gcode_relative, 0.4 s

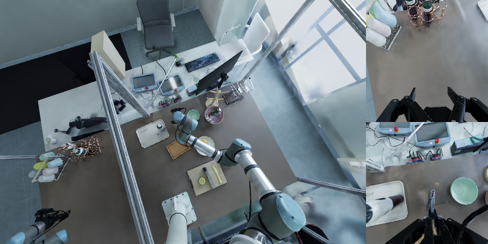R 759 -300 175, 10 -1 -99, -14 -99 0, 9. L 404 785 252, 13 -5 -99, -31 -95 1, 88. Camera 469 -233 1409, 22 -8 -97, -37 -93 0

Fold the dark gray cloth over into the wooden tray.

T1 G91 G1 X-40.9 Y36.8 Z0.6 A0.1 B0.0 C-26.4 S0.0
